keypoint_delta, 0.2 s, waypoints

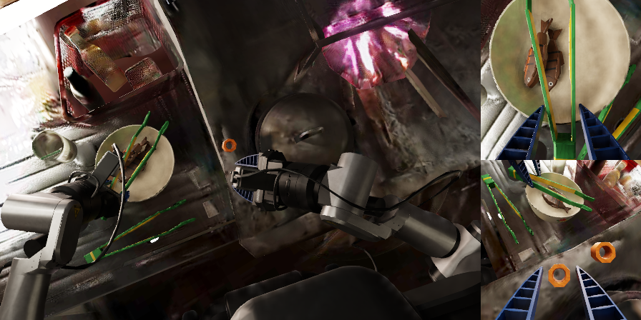R 0 900 153, -66 72 23, 13 -19 97, 46. L -299 994 135, 17 94 30, 87 0 -50, 47. Camera 1001, 0 98 20, 100 0 0

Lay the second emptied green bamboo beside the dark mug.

R520470490499501496501499504 L500500500495499503503499497
